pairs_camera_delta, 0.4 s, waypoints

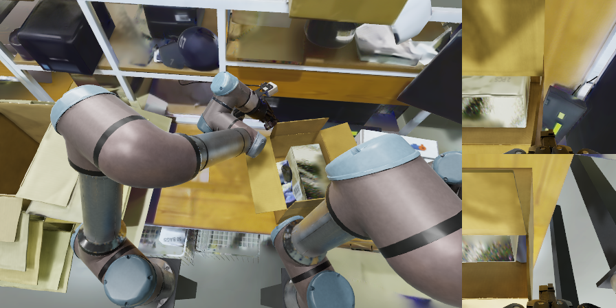R 403 154 832, -71 42 56, 13 86 -49, 1. L 175 -122 975, 66 29 69, -13 -86 49, 0. Camera 1090, 1 -49 -87

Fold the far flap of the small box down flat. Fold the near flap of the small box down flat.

R: position x=-24 y=-61 z=+41 rotation rx=+1.6 ry=+9.7 rz=-5.4 grip=-1 | L: position x=+19 y=+58 z=-14 rotation rx=-0.8 ry=-8.0 rz=+4.4 grip=+1
